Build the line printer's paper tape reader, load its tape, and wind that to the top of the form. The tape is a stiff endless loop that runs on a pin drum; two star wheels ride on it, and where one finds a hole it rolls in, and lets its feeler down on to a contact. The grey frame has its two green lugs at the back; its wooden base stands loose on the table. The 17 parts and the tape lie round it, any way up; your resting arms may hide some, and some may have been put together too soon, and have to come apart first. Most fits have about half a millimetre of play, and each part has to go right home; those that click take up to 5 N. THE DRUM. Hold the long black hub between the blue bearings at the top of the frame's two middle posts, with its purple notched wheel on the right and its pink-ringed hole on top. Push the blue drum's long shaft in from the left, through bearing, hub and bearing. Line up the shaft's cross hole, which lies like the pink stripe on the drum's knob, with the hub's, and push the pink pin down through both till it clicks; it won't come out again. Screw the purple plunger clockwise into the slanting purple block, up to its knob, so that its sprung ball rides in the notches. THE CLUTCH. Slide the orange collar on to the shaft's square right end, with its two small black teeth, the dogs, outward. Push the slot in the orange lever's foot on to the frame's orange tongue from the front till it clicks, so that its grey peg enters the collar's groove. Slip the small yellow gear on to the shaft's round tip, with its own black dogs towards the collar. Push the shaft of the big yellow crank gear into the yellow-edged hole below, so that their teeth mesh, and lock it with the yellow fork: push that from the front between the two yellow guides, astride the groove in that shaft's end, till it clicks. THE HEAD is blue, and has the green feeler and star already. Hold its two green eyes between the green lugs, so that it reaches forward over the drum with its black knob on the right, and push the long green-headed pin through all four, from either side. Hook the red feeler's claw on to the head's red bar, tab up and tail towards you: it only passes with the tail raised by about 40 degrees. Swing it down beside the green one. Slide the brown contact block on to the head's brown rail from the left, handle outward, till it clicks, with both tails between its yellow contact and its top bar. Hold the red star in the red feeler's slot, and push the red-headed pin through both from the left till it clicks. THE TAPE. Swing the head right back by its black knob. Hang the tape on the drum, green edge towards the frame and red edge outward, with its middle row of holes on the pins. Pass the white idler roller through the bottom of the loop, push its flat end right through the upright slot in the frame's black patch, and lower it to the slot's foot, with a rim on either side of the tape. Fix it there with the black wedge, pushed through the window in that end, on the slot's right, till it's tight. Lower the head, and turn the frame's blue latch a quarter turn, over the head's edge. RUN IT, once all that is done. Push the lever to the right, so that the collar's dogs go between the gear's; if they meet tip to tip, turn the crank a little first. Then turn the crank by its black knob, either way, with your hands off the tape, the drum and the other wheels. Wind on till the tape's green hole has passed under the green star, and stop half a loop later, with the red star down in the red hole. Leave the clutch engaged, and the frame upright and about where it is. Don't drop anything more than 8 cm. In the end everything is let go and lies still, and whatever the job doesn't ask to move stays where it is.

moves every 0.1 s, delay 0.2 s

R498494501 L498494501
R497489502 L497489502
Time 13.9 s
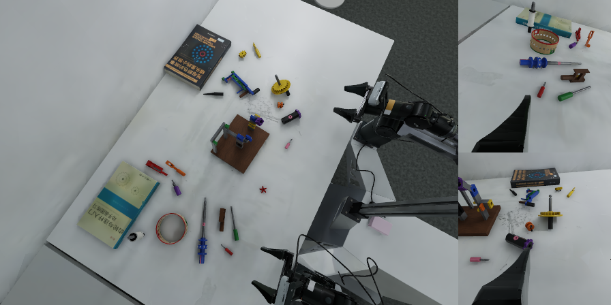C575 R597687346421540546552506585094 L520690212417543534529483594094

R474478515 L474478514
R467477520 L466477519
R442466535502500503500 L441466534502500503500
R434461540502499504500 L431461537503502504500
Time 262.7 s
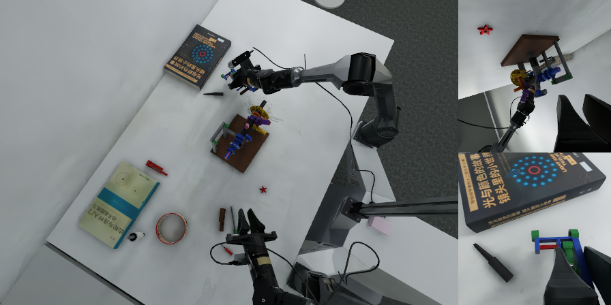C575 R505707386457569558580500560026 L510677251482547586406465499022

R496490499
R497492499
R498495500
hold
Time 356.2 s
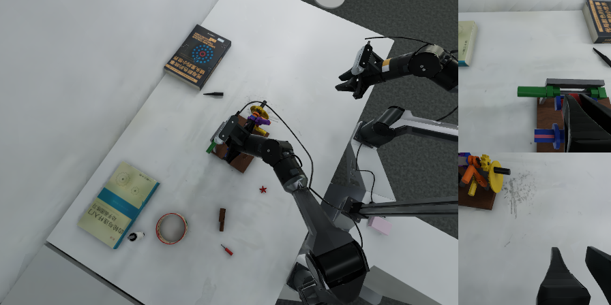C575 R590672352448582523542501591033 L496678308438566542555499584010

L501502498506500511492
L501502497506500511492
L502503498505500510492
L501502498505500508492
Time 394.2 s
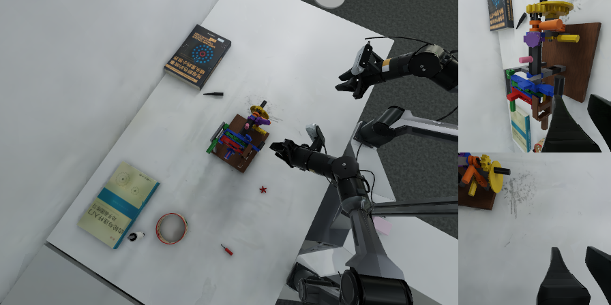C575 R590672352448582523542501591033 L537680299440564547554576465034

L491504504
L489504504
L490501502
L491499501
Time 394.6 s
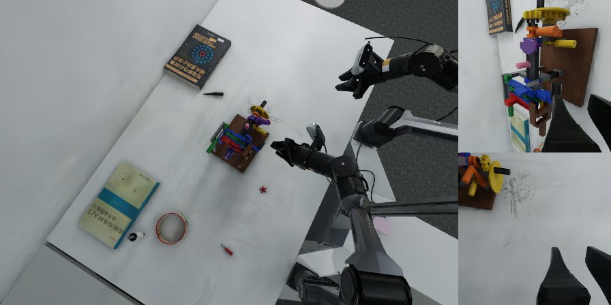C575 R590672352448582523542501591033 L537682300440565547554576464034

L493498500
L493498500
L493497499
L493497499
L494497500
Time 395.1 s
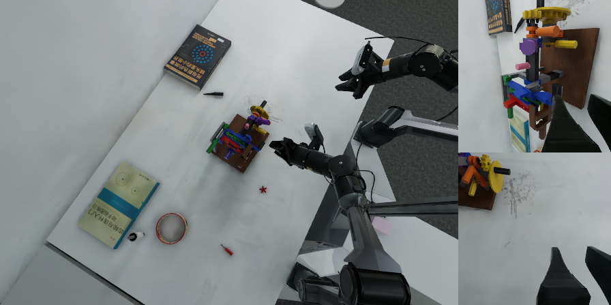C575 R590672352448582523542501591033 L536682301440565547554576464034

L496498499
L498499499
hold
hold
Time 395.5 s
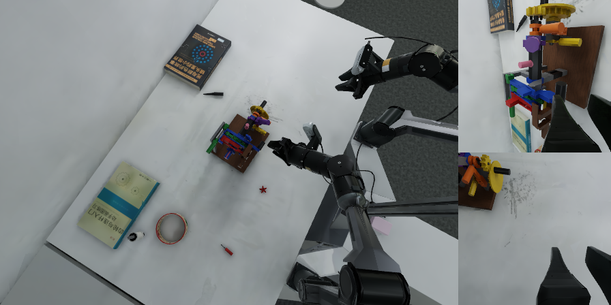C575 R590672352448582523542501591033 L535682301439564547553577465034

hold
L495503502499500501500
L490507503498499501500
L486510505498498502500
L486510506
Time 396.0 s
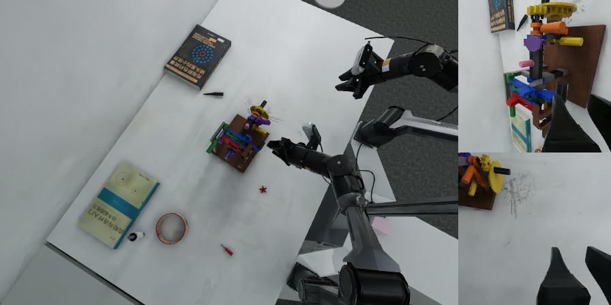C575 R590672352448582523542501591033 L533683301438564545553577465034

L490507506
L492505507
L494504507
L495504507
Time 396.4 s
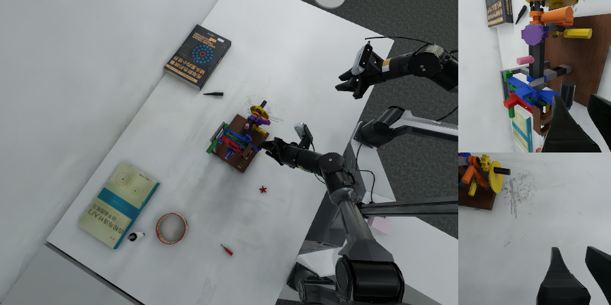C575 R590672352448582523542501591033 L529686301437564544553577464034

L495505507
L496504507
L496504506
L497502505
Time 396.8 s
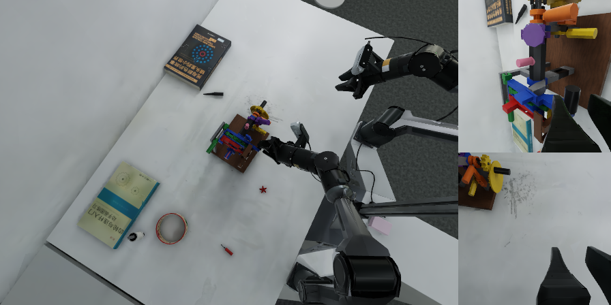C575 R590672352448582523542501591033 L527688303437564544553577464034

L499501504
L500500503500500500474
L501499503500500500474
L501499503500500500485
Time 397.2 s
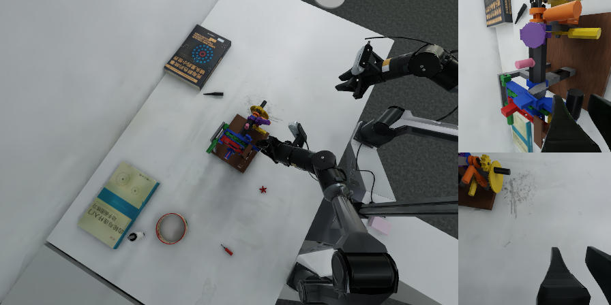C575 R590672352448582523542501591033 L526688304437564544553577464022

L501500502500501500493
L501500502500501500494
L501500502500500500494
hold
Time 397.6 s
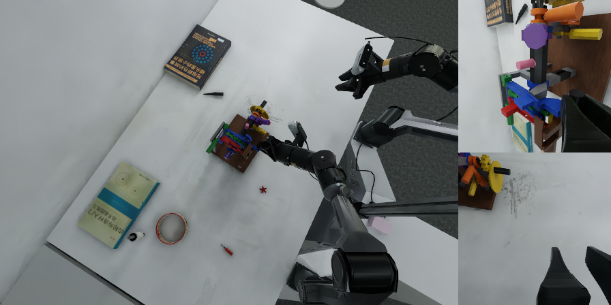C575 R590672352448582523542501591033 L526688304437563544553577465014

hold
hold
hold
L500494501
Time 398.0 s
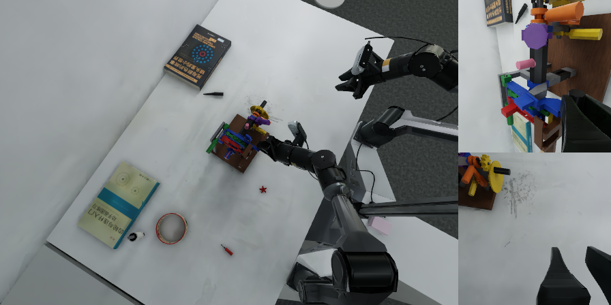C575 R590672352448582523542501591033 L526688304437564544553577465014

L501488500
L500477501
L500467503
L498460504504501503490
L495456505506502507490
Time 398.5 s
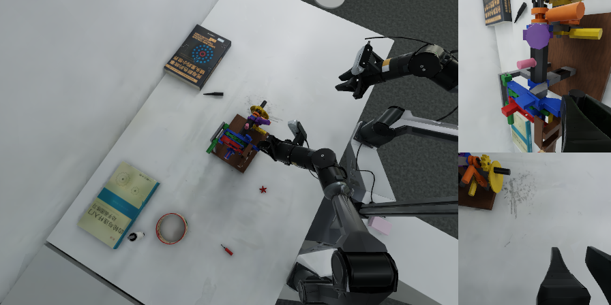C575 R590672352448582523542501591033 L526685304437565542554576464014

L492457505509501512490
L491460506511501516490
L487459509509501513490
L485460512506502508490
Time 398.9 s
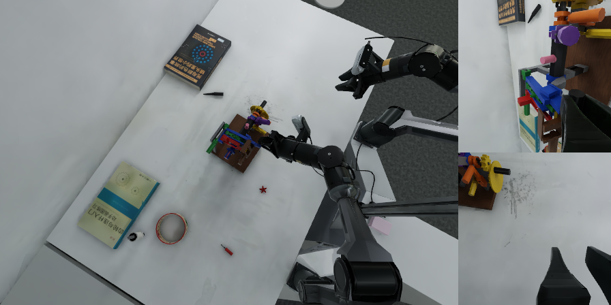C575 R590672352448582523542501591033 L525674305430555546546584469014

L481462514504502504490
L479464516503502501490
L479472517
L479477517
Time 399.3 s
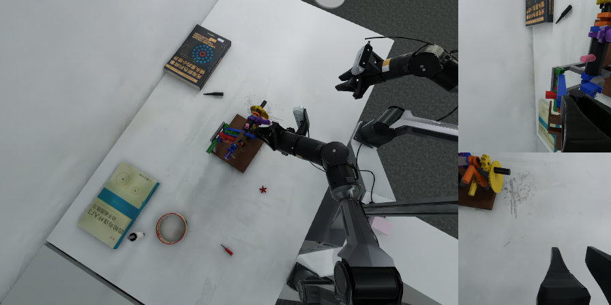C575 R590672352448582523542501591033 L517661310427548549540588473014

L477481518
L476483519
L475486520
L475488521500502500490
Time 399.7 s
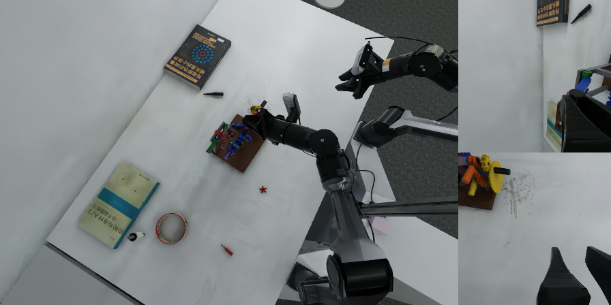C575 R590672352448582523542501591033 L509654316428549549541587473014

L474492522
L476495520
L483497515
L486499513
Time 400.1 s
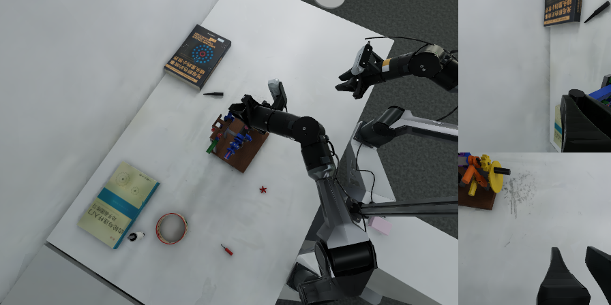C575 R590672352448582523542501591033 L499652322428549549540587472014

L488500511
L489500510
L491500508
L493500507
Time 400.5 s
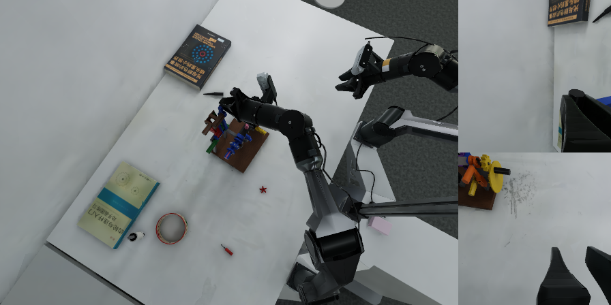C575 R590672352448582523542501591033 L495652325428549549540587472014

L497499504
L497499504
L497499504
L495499505
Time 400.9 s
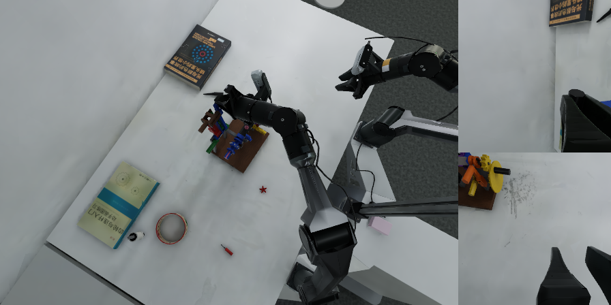C575 R590672352448582523542501591033 L492653327428549549540587471014

L496499504
L499498503
L500498502
L501498503
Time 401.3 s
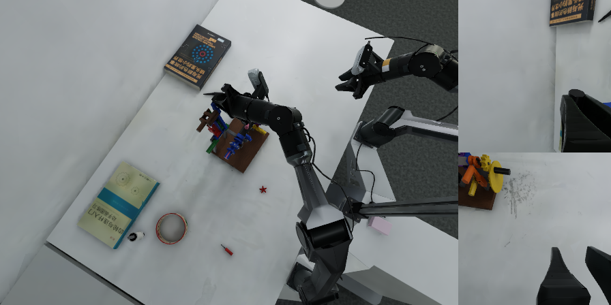C575 R590672352448582523542501591033 L491653328428550549541587471014

L502498503
L502498503
L502498503
L502498503
L502498503
L501498502
L501498502
L501498502
L501498502
L500498501
L502499499501500500516
L505500496501500501516
L507499494501500500512
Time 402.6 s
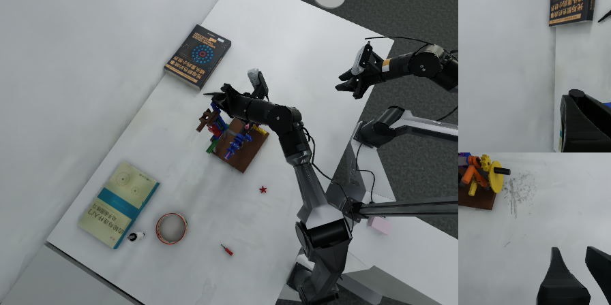C575 R590672352448582523542501591033 L491653328429550549541587471017

L508498488
L511493484498497500500
L514490481498497500500
L516490480497496500500
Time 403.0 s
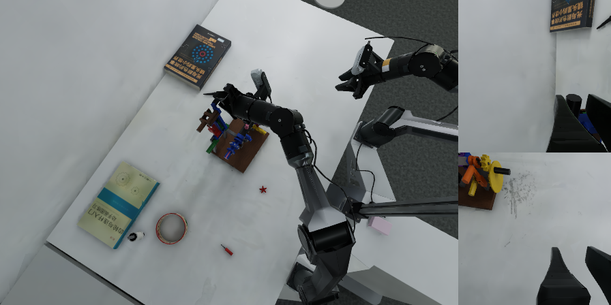C575 R590672352448582523542501591033 L494652328430548553540588473029

L516491478497496500500
L515494476496495500500
L515496474494495499500
L513511470487497498500
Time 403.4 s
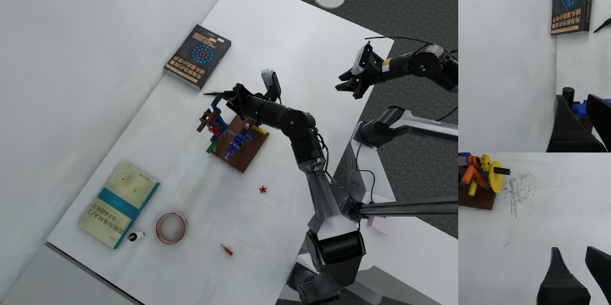C575 R590672352448582523542501591033 L500648326431548554539588473029

L511525465481500497500
L509545459473503494507
L509558456468506492507
L511565450465509490508
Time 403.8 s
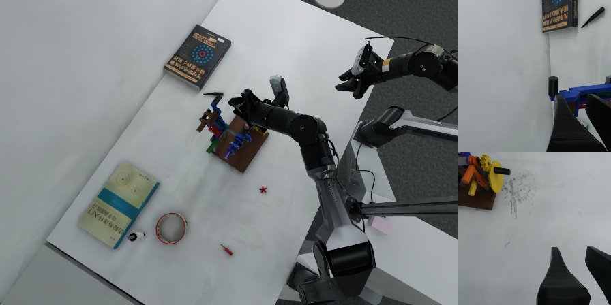C575 R590672352448582523542501591033 L505652319434555550539583460032

L512568445463511488505
L516565443464512486507
L519561442466514485500
L525558441468516483506
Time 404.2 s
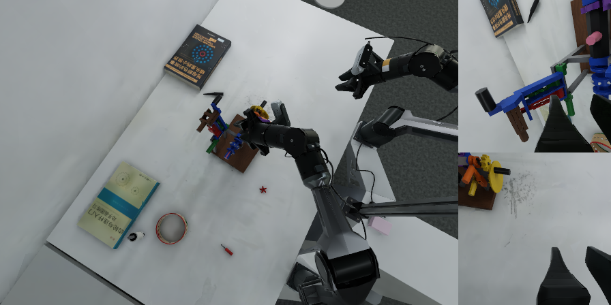C575 R590672352448582523542501591033 L509672306448577536539559429042

L529556439470517482500
L535553438472518479506
L539551437473519478505
L539544441477519478500
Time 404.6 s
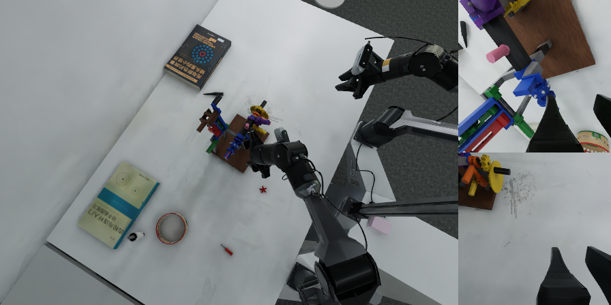C575 R590672352448582523542501591033 L518691289471594519528527408050

L539539445480518478500
L533534455485513482500
L527531463488509485500
L519525473491505490500
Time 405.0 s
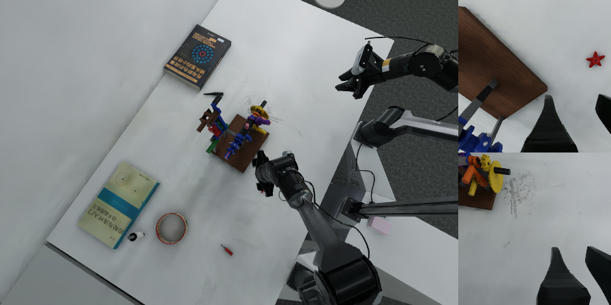C575 R590672352448582523542501591033 L528703277493599508514509401052

L512520480493503494500
L508514485494501496500
L506510486494500497500
L506507486494500497500
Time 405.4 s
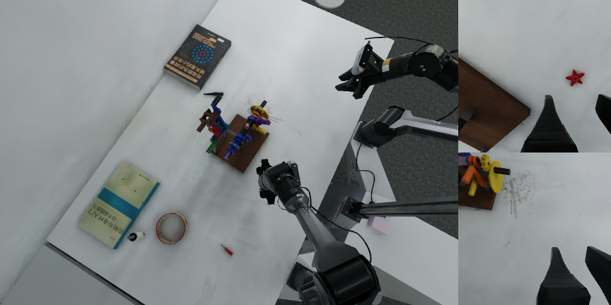C575 R590672352448582523542501591033 L530707274497600506511507401052

L506506485493500497500
L506506485493500497500
L507506485493500497500
L506505487494500497500
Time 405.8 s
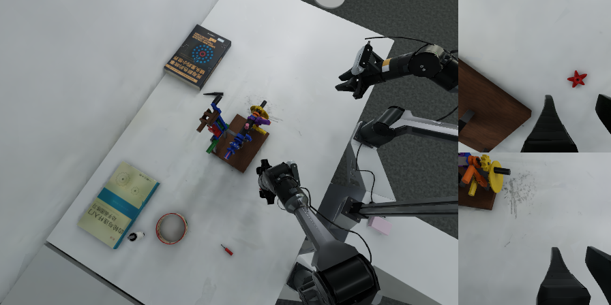C575 R590672352448582523542501591033 L530708274497600506511506401052

L504503489495500497500
L503501493497500498500
L501500497
L501500499
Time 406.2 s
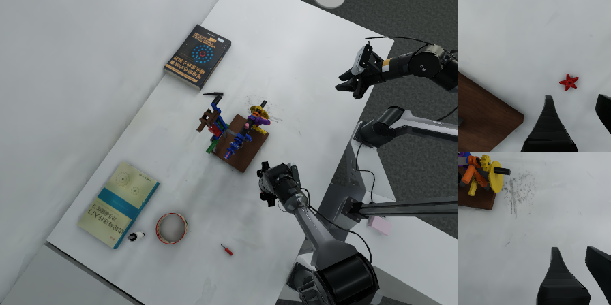C575 R590672352448582523542501591033 L531709271500600502511502401052

hold
hold
L500506499
L501513499
L500518499500499501500
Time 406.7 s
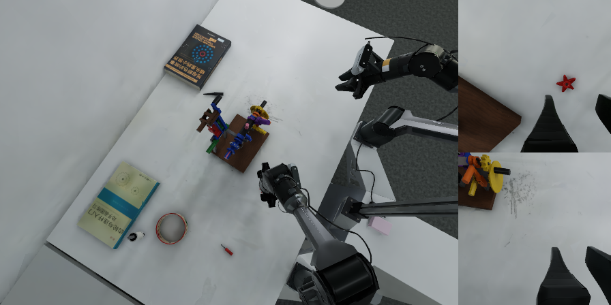C575 R590672352448582523542501591033 L532709270501600500511500401052

L499518501
L499513504
L498511504
L497510504
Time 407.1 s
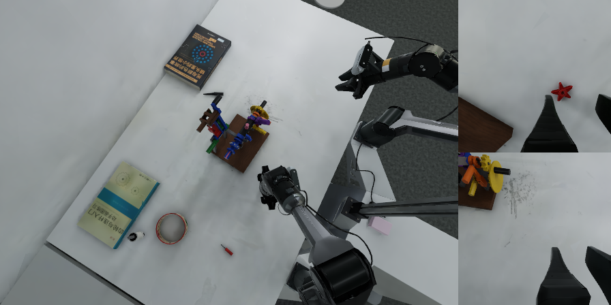C575 R590672352448582523542501591033 L532714269501600499511499401052

L497510504
L498509504
L498509504
L498509504
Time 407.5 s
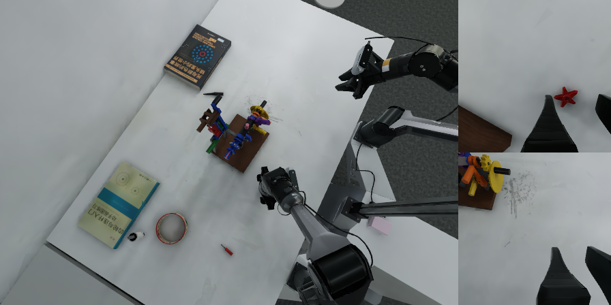C575 R590672352448582523542501591033 L532717269501600499512499401052

L498508504
L498505504
L498502504
L498500504502500501464
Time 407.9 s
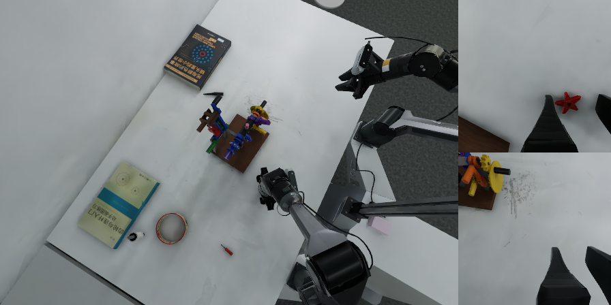C575 R590672352448582523542501591033 L532720269501600499512499401052

L498501504502500501464
L498500504502500501477
L498501504502500501491
L498501503501500501491
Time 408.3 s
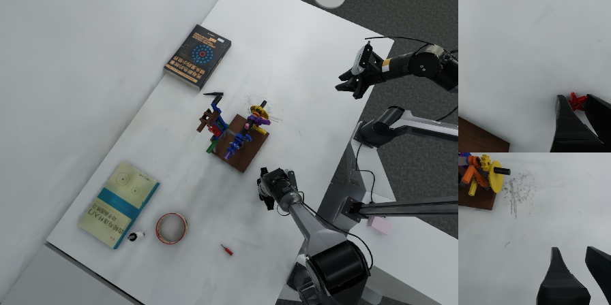C575 R590672352448582523542501591033 L532720269501600499512499401026

L498501503501500501491
L499501503
L499501503
L499501503
L499500503
L499500503
L499501503
L499501503
L499500503
R498502499503496498500 L499491501
R496504499505492496500 L500482500
R491507498509486493500 L502475498501493498490
R487510499512481490500 L504470496500486496490
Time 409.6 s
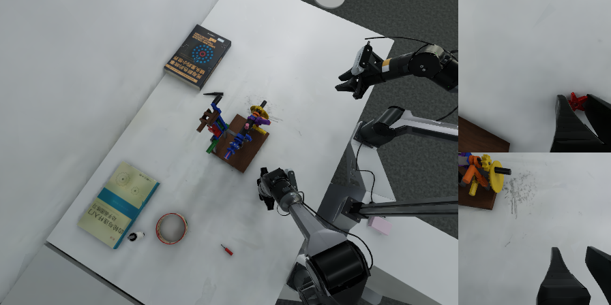C575 R589672351448582523539499592033 L532719269500600500512500401026

R481511497517474489500 L508477492499475493490
R477510495520470489500 L511484490498467490490
R472508491523466490495 L514490489498461488490
R468507488524464490495 L516493488497458487490
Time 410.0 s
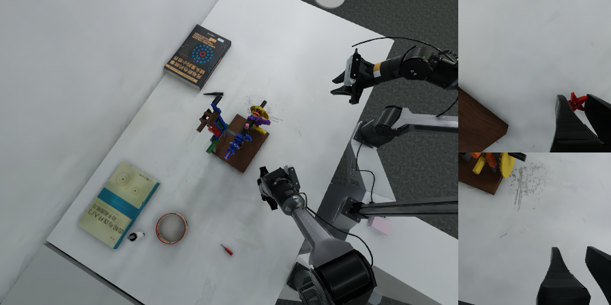C575 R583676348452585522508480598032 L533713268506600502538500407026

R465506482525462492495 L517495488495457486490
R464505478525461494500 L517495489495456486490
R464504471524461496500 L517494490494456486490
R464504466524460498500 L516494491493457485490
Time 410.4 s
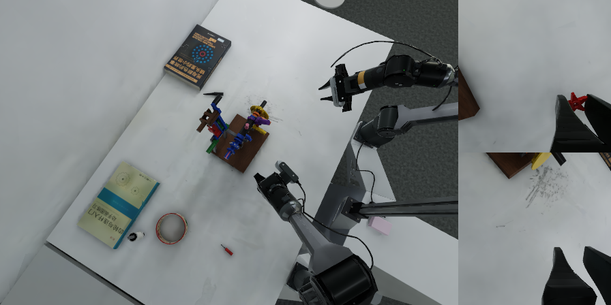C575 R575679343451584523471460587026 L537713266515599504572491431026

R465504460523460499495 L516493493493457485490
R466503455523459500495 L516493494492457485490
R469503448522459502494 L516493495492457484490
R472503443521458503500 L515492496491458484490
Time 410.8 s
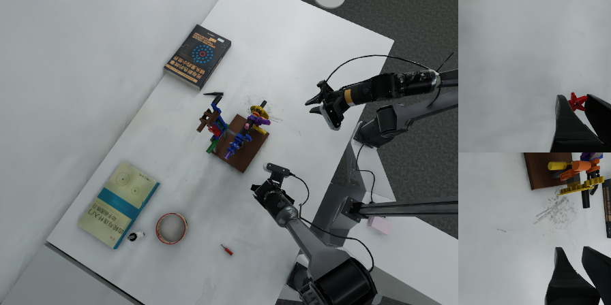C575 R563682328444581518434443548021 L542712264527596508595475479026

R477504437520458504500 L515491497491458483490
R481505433520458505500 L515491498491459483490
R488506429519458506500 L514490498490459483490
R493506426518458506500 L513490499490459482490
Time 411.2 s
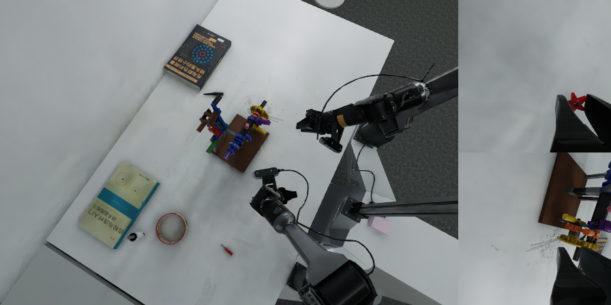C575 R556684308435576507424435500019 L545712264537592514588461527026

R499508427516459506500 L512489500489459482490
R503509429515461506500 L511489501489460481490
R504512439512468506500 L510488502489461481490
R503513447509473505500 L510488503489461480490
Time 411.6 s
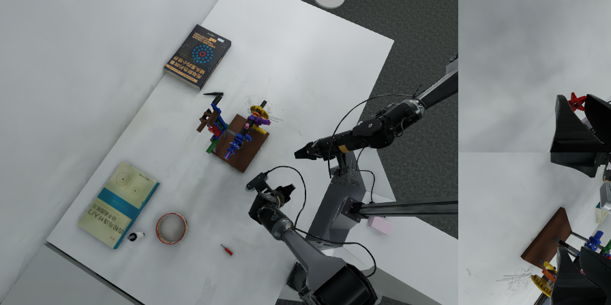C575 R556687286432573489437435457019 L547711264543587522558454567026

R497514465505483503500 L510487503488461479490
R492514478502490502500 L509487503488462478490
R493510489501496501500 L508487504488462478490
R496505494 L507487504489463477490
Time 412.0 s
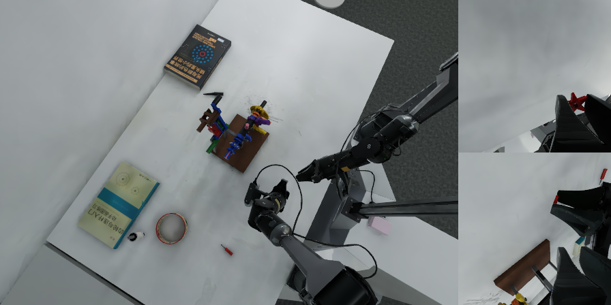C575 R556691275433572481449437442019 L548709265548583530519457588026

R498501497 L506486505489463476490
R498500498 L505485506489463476490
R499500498 L504485506489464475490
L503485506489465475490
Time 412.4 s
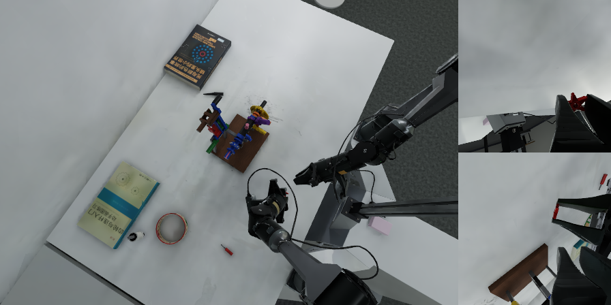C575 R555692274433571481450437441019 L548707267550576541465474590026

L502485505490468476490
L502485505491470476490
L503486505493475479490
L503487504494479481490
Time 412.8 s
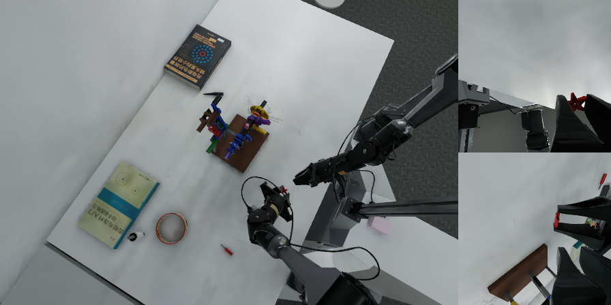C575 R555692274432571481450437441019 L547705268550570551430497572026

L503488503497486486490
L504489503499490490490
L504489502500493492490
L504489502500494492490
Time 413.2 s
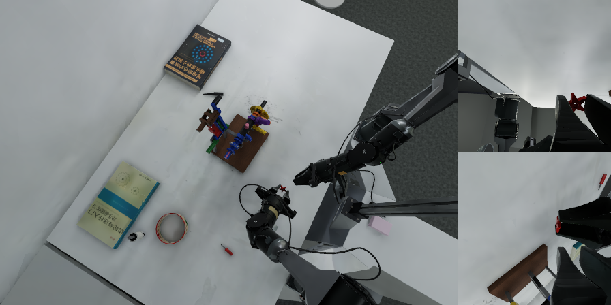C575 R555692274432571481450437441019 L546704269549567556419510558026

L504490502501497494490
L505491502502499496490
L506491501502501497490
L506491501502501497490
